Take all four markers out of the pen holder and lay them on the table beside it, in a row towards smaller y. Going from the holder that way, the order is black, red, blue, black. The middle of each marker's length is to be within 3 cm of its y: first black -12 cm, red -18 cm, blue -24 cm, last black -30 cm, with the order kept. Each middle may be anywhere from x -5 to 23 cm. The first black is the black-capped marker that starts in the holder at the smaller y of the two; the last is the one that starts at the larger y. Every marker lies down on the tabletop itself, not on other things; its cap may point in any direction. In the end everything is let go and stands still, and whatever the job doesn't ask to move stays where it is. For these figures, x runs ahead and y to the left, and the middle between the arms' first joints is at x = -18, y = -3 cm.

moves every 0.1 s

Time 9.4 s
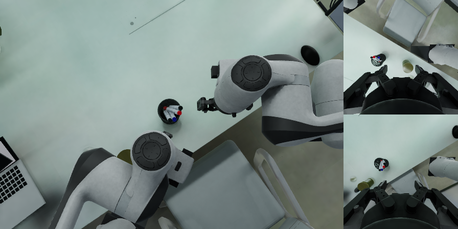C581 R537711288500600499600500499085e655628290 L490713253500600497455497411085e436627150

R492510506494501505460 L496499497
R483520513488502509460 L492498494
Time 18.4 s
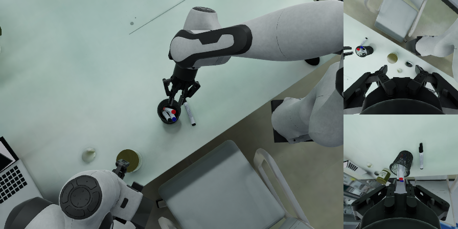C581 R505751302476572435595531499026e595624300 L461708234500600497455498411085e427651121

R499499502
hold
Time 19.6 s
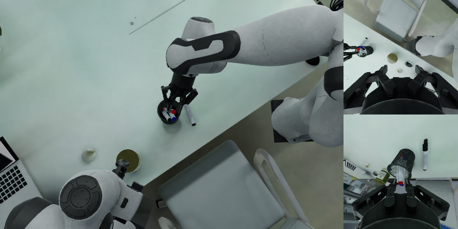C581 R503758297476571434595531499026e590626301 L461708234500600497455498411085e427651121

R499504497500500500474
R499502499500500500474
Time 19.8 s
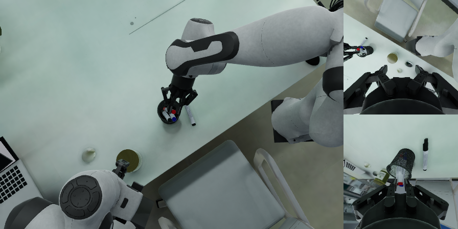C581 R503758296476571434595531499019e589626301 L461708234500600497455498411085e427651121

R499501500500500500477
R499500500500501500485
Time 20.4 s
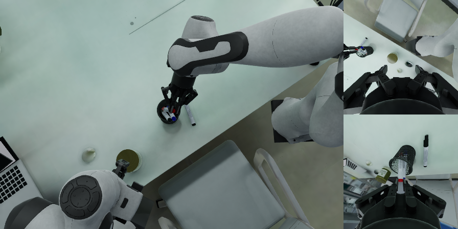C581 R503750295476571434595531499011e596623298 L461708234500600497455498411085e427651121

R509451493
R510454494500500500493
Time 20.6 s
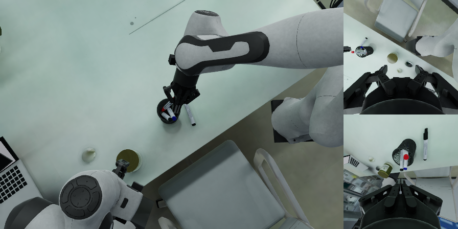C581 R505740294475571434595532499001e605621295 L461708234500600497455498411085e427651121

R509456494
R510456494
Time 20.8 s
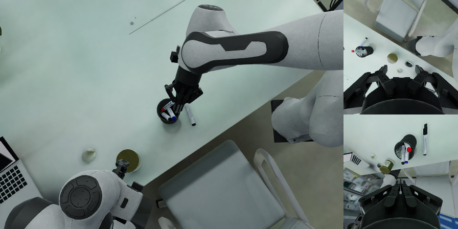C581 R506731292475571434595532499001e612620292 L461708234500600497455498411085e427651121

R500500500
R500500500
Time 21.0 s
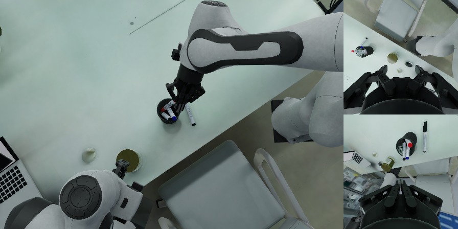C581 R507729292476571434595531499001e615620291 L461708234500600497455498411085e427651121

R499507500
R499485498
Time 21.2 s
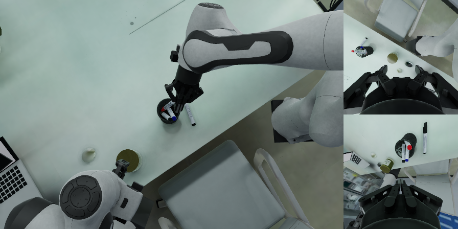C581 R506729292475571434595532499001e612620292 L461708234500600497455498411085e427651121

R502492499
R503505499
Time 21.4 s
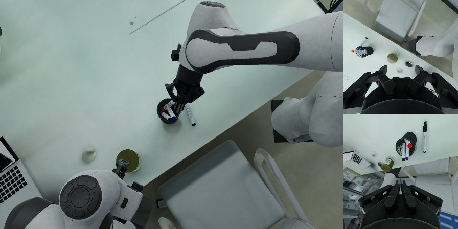C581 R507728292476571434595531499001e614620291 L461708234500600497455498411085e427651121

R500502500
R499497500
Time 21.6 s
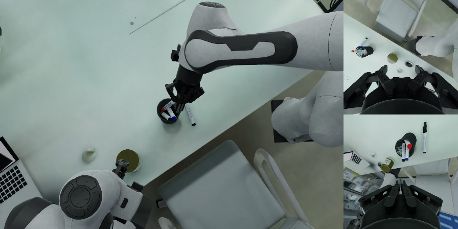C581 R506729292476571434595531499001e613620291 L461708234500600497455498411085e427651121

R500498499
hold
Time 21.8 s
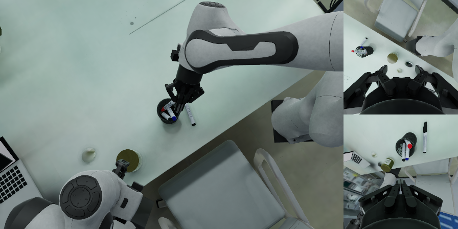C581 R506728292476571434595531499001e614620291 L461708234500600497455498411085e427651121

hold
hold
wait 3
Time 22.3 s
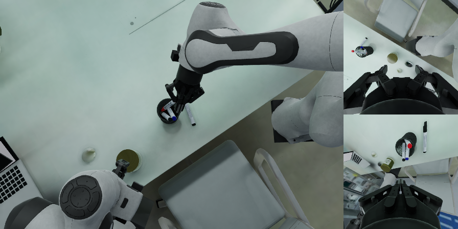C581 R506728292476571434595531499001e614620291 L461708234500600497455498411085e427651121

R498505507500492501525
R496510514500483501525
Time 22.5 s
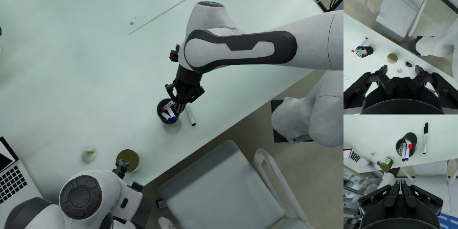C581 R507729293480571433594533506008e611620293 L461708234500600497455498411085e427651121

R492514520499480499522
R491514520500480499514
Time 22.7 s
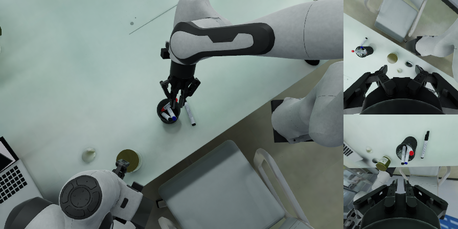C581 R505733297490571430593532520023e602622297 L461708234500600497455498411085e427651121

R493511516500480500505
R494511515500480500500
